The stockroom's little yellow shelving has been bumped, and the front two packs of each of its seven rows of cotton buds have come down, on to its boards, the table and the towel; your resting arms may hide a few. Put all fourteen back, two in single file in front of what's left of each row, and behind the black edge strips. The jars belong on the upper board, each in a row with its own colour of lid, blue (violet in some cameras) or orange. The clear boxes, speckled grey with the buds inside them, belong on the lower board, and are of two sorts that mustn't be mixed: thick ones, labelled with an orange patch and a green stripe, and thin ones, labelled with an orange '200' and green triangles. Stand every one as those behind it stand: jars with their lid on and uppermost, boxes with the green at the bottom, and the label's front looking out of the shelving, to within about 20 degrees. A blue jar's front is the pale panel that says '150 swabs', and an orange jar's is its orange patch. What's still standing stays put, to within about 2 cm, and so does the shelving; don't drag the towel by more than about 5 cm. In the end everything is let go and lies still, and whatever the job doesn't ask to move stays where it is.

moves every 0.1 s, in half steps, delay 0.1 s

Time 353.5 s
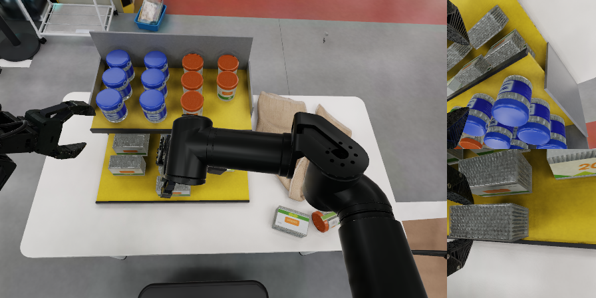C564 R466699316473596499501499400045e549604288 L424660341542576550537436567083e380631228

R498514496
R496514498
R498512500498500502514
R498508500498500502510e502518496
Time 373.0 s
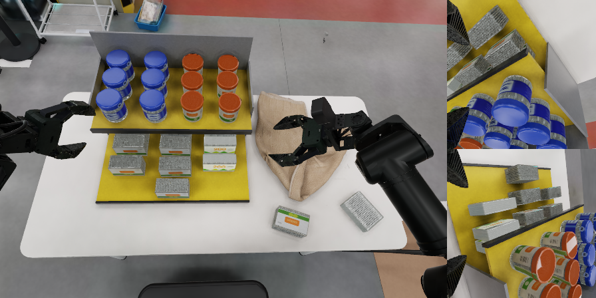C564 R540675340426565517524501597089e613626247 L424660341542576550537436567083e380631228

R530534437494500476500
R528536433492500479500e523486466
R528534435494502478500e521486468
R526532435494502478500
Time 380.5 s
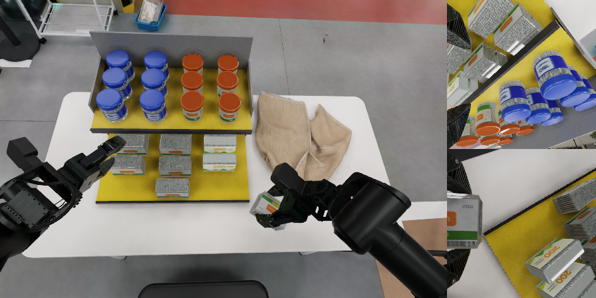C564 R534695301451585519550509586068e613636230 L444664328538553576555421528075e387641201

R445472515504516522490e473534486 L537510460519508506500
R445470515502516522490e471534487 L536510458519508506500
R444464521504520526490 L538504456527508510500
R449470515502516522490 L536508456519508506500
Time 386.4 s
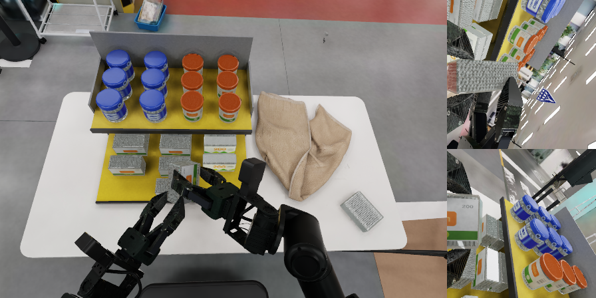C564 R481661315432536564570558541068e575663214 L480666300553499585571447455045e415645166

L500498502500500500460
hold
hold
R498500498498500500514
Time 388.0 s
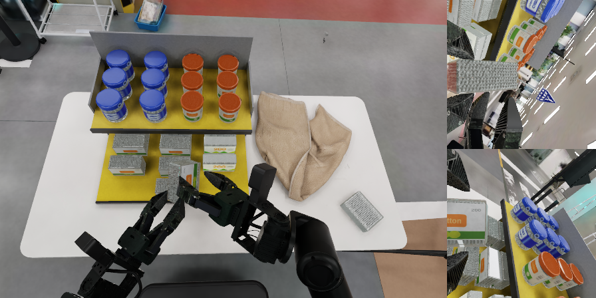C564 R488657309433537564570559540081e581660210 L480665300553499585571447455045e414646167

R574498497501504484500 L488506505503508508490
R571500506501504484500 L485506507505510508490
R570504514501506484500 L481510510503512510490
R572506519500508482500 L477512512503514512490
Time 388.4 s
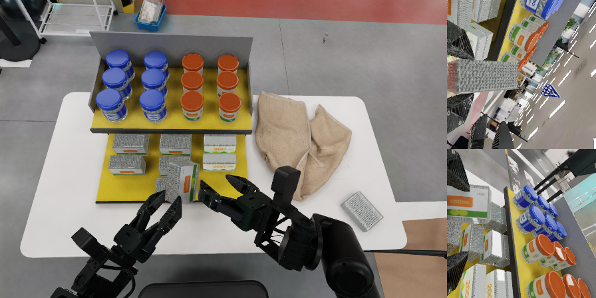C564 R500656309438543566576553538081e589657209 L478667301558500581571450450045e411645169

R572508523500508480500 L475510514505514514490
R571506526500506480500 L471512517505516516490
R573508529500506480500 L467514517506518518490
R573508529500508480500 L464514519508518517490
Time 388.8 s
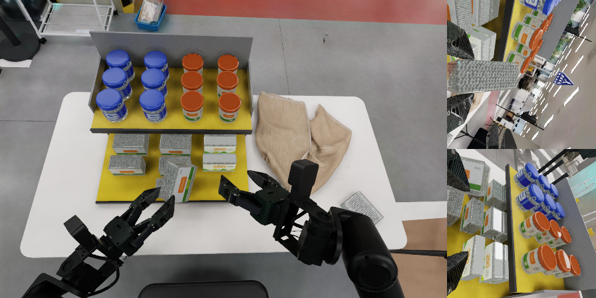C564 R516658314448551569585541533081e597652212 L473670303568505573568459439045e402644176

R573506529498508480500 L464514519506518518490
R571506528498506482500 L462514520504518520490
R571506530500508482500 L464510519506518518490
R571506528498508480500 L460512520506520520490
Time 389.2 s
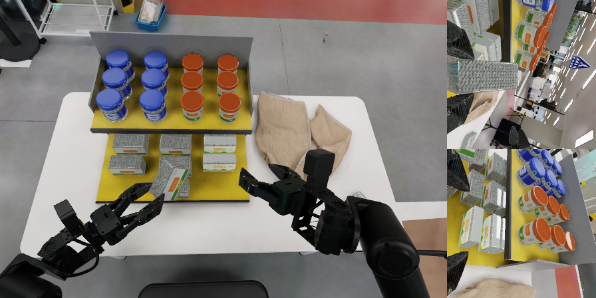C564 R529659319459558571591530528081e604647217 L466673306577511563563470428045e393642185

R573506527498506480500 L456514520504524522490
R556502523499506484500 L462508520506518518490
R548502518499506486500 L458508520506518520490
R550504519499504486500 L453516516504524524490
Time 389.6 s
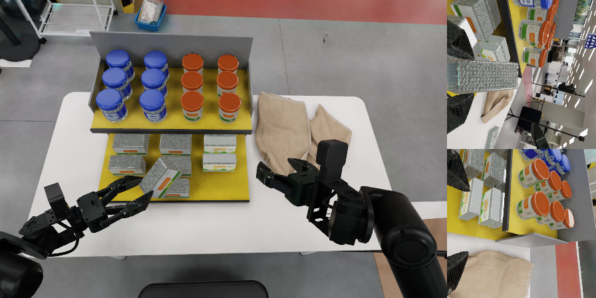C564 R541660323469563571595520524081e609643220 L459676308584520551554479419045e386638195

R535504513499502490500 L444516523505528528490
R515500507 L444516523503528528490
L444516521503526530490
L446516519505526530490
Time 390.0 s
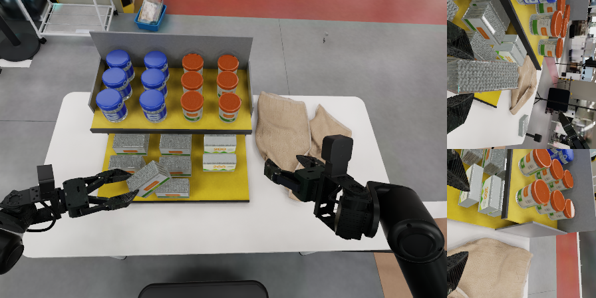C564 R545660325472564572596517523081e610641221 L449679310587534535541489409045e380634205

L447518517503526528490
L447520517503526528490
L449524517503526528490
L455524516502522526490
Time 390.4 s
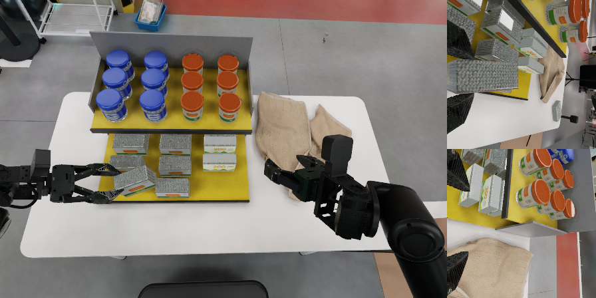C564 R545660325472564572596516523081e610641221 L437685312583554516521498402045e378630217

L471516515501514516490
L479514510501512514490
L480520506499512514490
L485516507499510512490
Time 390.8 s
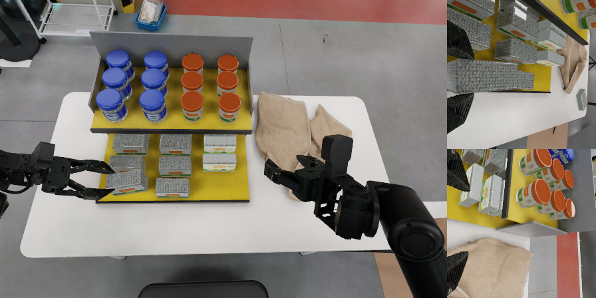C564 R545660325472564572596516523081e610641221 L432689313577563508511500401045e378630223

L487512507501508510490
L492506505501504506490
L494506503500504504490
L492510503501506506490
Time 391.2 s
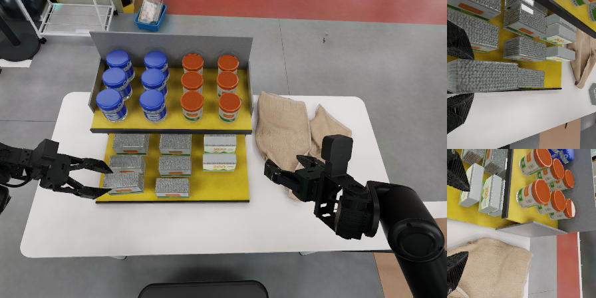C564 R545660325472564572596516523081e610641221 L429691314574567505506500400045e379630226

L490510505501506506490
L490510505501506506490
L492508503501504506490
L498504502
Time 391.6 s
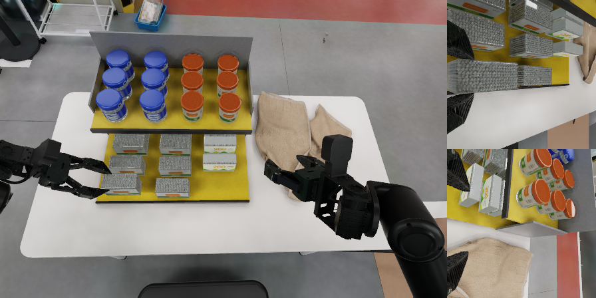C564 R545660325472564572596516523081e610641221 L427693314571570502503501400045e380630228

hold
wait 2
L500514502500500502490
L498524502
L498526500500500502490
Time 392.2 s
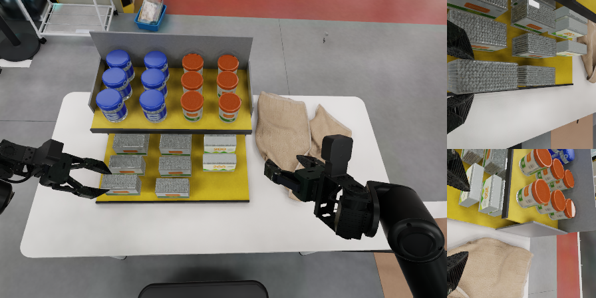C564 R545660325472564572596516523081e610641221 L427695315570571502502501400045e380631229

L498520502
L500516502
L500516502
L500514500
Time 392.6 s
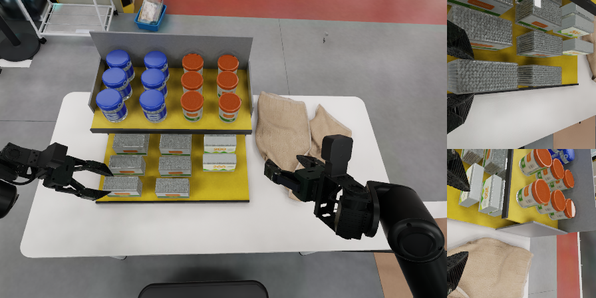C564 R545660325472564572596516523081e610641221 L427699315569572502502501400045e382632229

L500514500
L500514500
L500512500498500500514
L500506502500500500511
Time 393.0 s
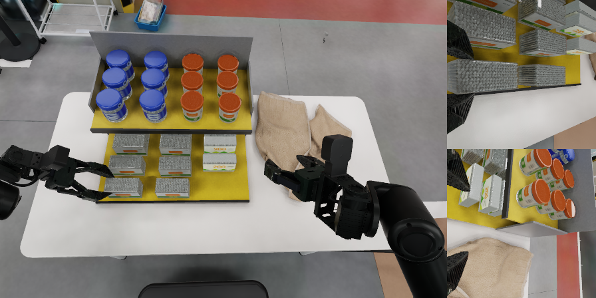C564 R545660325472564572596516523081e610641221 L427701314569572502502501400045e382633230

L500502502500500500509
hold
hold
hold
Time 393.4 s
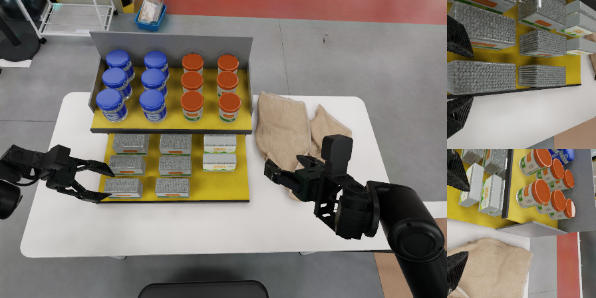C564 R545660325472564572596516523081e611640221 L427702315569572502502501400054e382633230

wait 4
R516512499498498498500 L486486499
R530524497494494497500 L472472499
R552538499491492493500 L456454504
R562544498491490491500 L452446504502496500500
R544530500493494495500 L467462507
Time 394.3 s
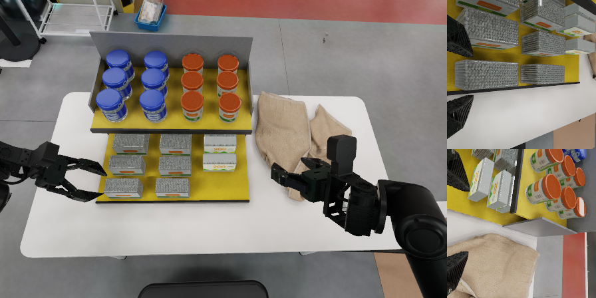C564 R553667324470569566595514529081e614637219 L420694315570572502503500400054e380630229

R544528498493494495505 L470460505502492502500
R554536495491490491505 L470448505500488500500
R564540494489490489505 L461438510502488500500
R562538492487490491505 L465438509502486500500
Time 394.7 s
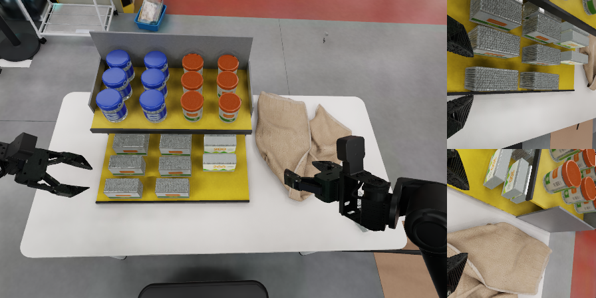C564 R561672323469573561593512534085e617633218 L415686315569572506509500400054e376625227

R565538490487490489500 L467436511500480500500
R568538492487490489500e532442501 L467434511502480500500
R567536488485490489500e533436505 L471440509502482500500
R571538483485492487500 L472446507500482502500
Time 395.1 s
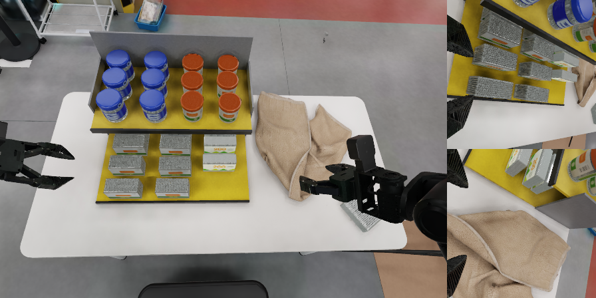C564 R573680322469580551591509540089e622624219 L408674318568571516522501402054e372616222

R567538484485492487500 L476448506500484502500
R565536482483492488505 L480454506500486500500
R566532480483492486505 L482462506502488500500
R567528482485492485500 L484466503502488502500
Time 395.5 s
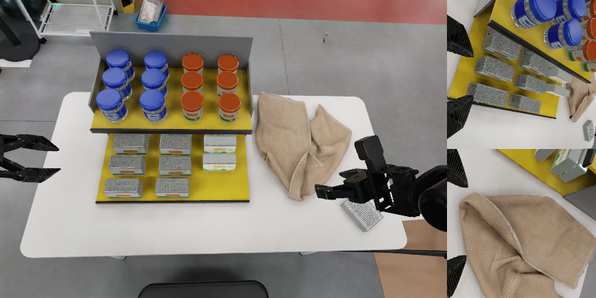C564 R588688317474589538589506546092e627613222 L403663320566571525534501406055e369606219

R566528480483492488500 L492480501500494502500
R566528478483492488500 L500494498
R566526478483492486500
R564524476483494486500
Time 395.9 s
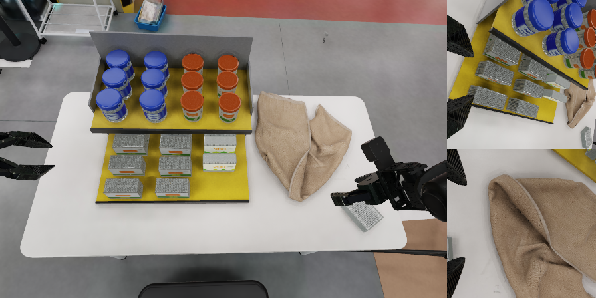C564 R601694312481595525586504550094e628606226 L402661320565571527537501407055e368603217

R562522474481494486500
R560520474481494486500
R550518477485494487500
R542518478487496489500
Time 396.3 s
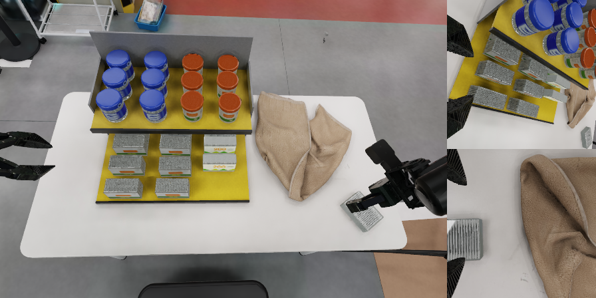C564 R613698308490599513585502553094e628606229 L402661320565571527537501407055e368603217

R536514479489496491500
R529512485491498495500
R515506493494498497500
R512504495496498496500
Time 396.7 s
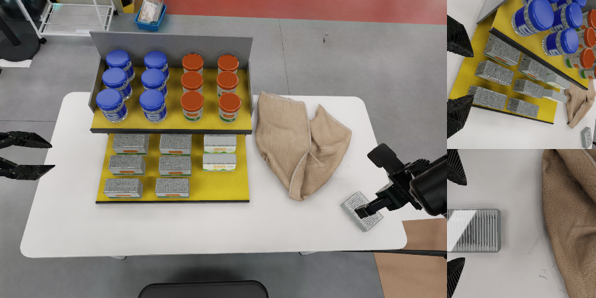C564 R620700304495600505584501555094e627606230 L402661320565571527537501407055e368603217

R509506493496498498500
R513508491496498498500
R514506495496498496500
R512504495
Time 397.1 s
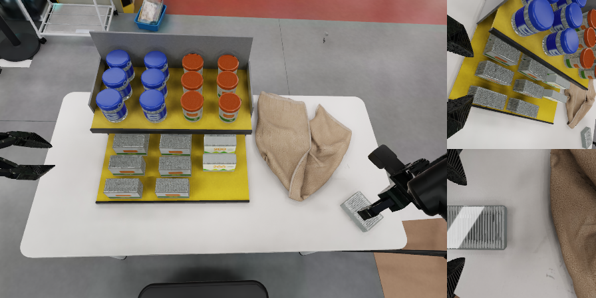C564 R623701302498600502583501556094e627606231 L402661320565571527537501407055e368603217

R508504495498498498500
R509506493496498496500
R508504495
hold
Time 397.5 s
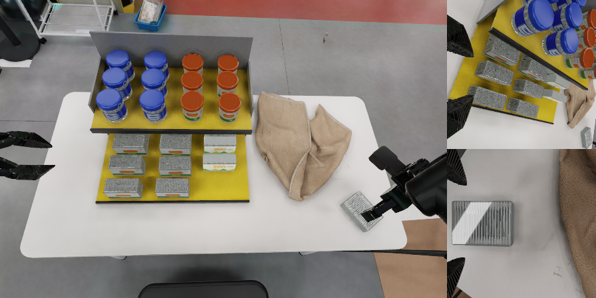C564 R625702301500600499583500556094e627606231 L402661320565571527537501407055e368603217

hold
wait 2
R498516504
R499532508502498502500
R497546506
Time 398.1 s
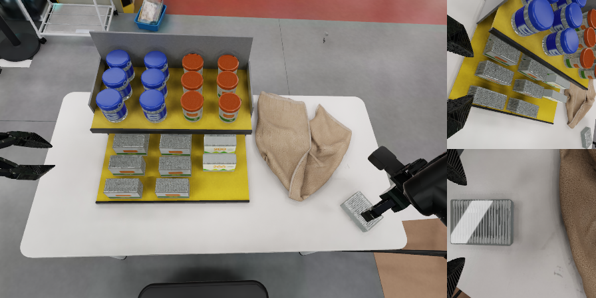C564 R625704302500600500582500557094e627608232 L402661320565571527537501407055e368603217

R500546500
R498532498
R498526498
R500526500
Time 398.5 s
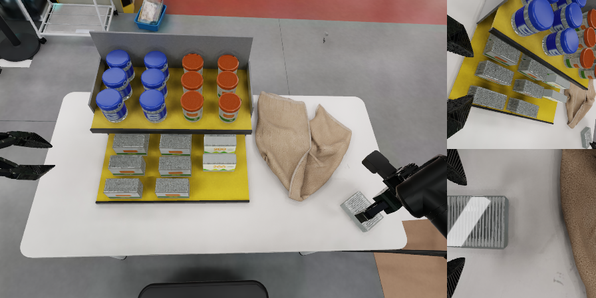C564 R625711302499600500582500557094e625611233 L402661320565571527537501407055e368603217

R498526498
R500522498
R500520498
R500518498
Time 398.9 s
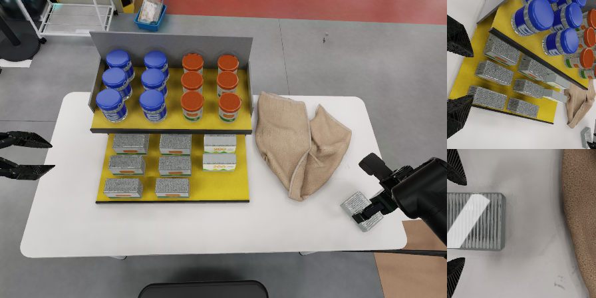C564 R625715302499600500582500557094e624614233 L402661320565571527537501407055e368603217

R498514498
R500512500
R500514500
R500512498500498500460
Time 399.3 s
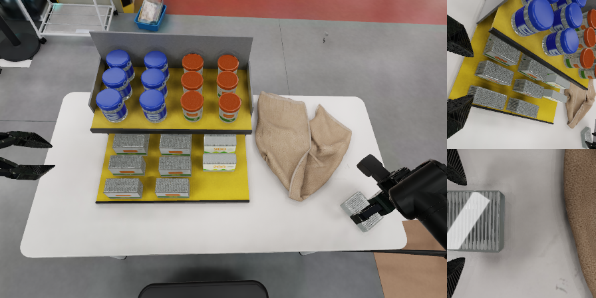C564 R625718302499600500582500557094e624615233 L402661320565571527537501407055e368603217

R498508498500498500460
R500504498500500500460
R502504500500500498460
R502504498500500498460
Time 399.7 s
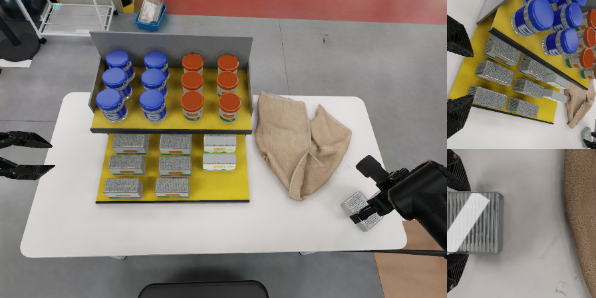C564 R625718302499600500582501557077e624616233 L402661320565571527537502407055e368603217

R502504498500500500460
R502504498
R502504498
R502504498
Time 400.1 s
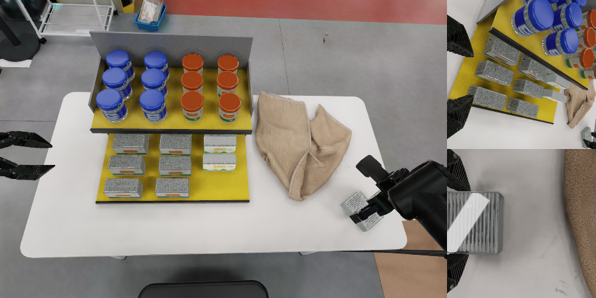C564 R625718303499600500582501557077e624615233 L402661320565571527537502407055e368603217

R502504498
R502504498
R502504498
R502504498
R502504498
R502504498
R502504498
R502504498
R500482498
R500460498
R489436507503496506490
R475424516505492514490
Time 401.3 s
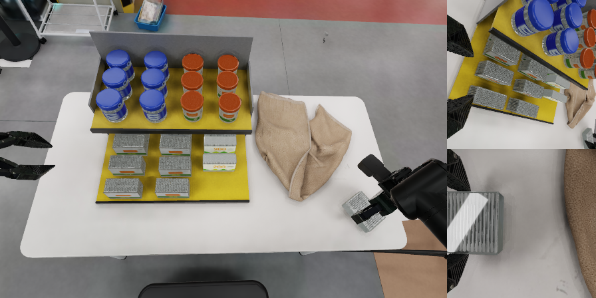C564 R624712302497600500582503558077e625612233 L402661320565571527537502407055e368603217

R458426522506488524490
R444432523507484530490
R438440524509484531490
R436444524509484533490
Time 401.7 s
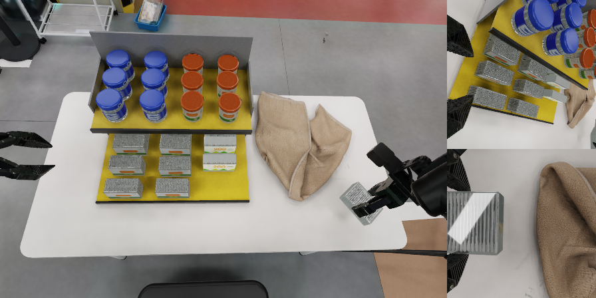C564 R612699306476597503573516566077e628605231 L402661320565571527537502407055e368603217

R435448518509482533490
R439452518509484533490
R439454516509484533490
R437454514509484533490
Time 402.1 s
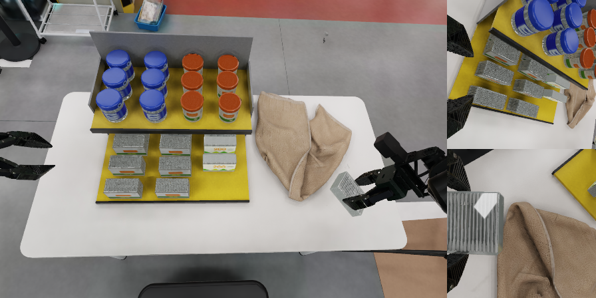C564 R598689310452588504558528576077e628602229 L402661320565571527537502407055e368603217

R437454512509484533490
R437454512511486533490
R435456510511486533490
R436456508511484533490
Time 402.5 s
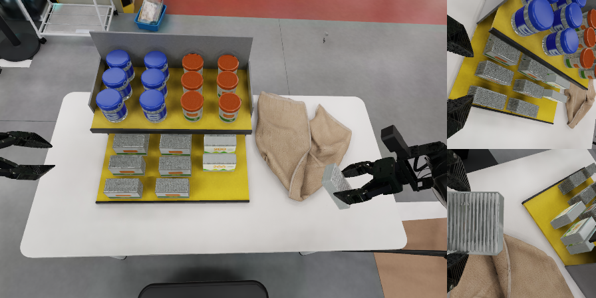C564 R584679312432573503542535584076e628604230 L402661320565571527537502407055e368603217

R436456506511484535490
R436456506511486535490
R438456504511486535490
R438456502513486535490
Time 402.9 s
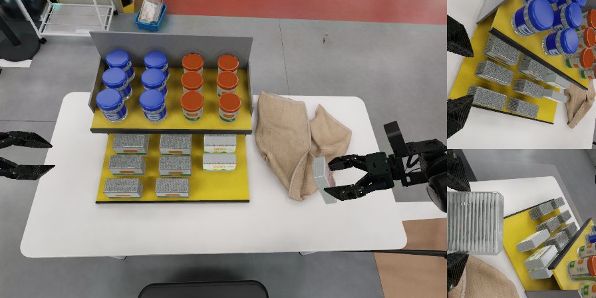C564 R571670312416554500523536591076e626609231 L402661320565571527537502407055e368603217

R438456500513486535490
R438456498511486535490
R440456500513488535490
R440454500513488537490
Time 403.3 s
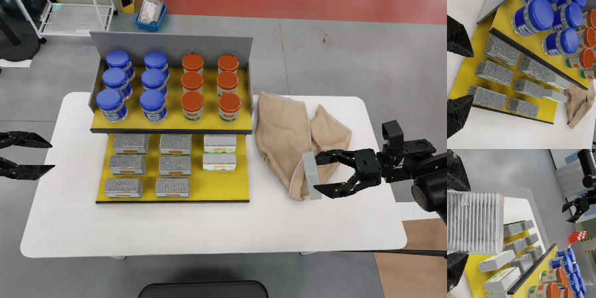C564 R559661312406532495505531595076e623618233 L402661320565571527537502407055e368603217

R441454495513486537490
R439454496515486537490
R444454497515488533490
R449458497513490531490
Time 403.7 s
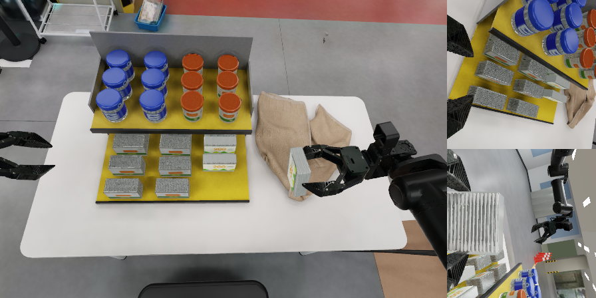C564 R547653310401509487489521597076e618627235 L402660320565571527537502407055e368603217

R460464498511492527490
R466470499508494521490
R480482500505496512490
R494490501
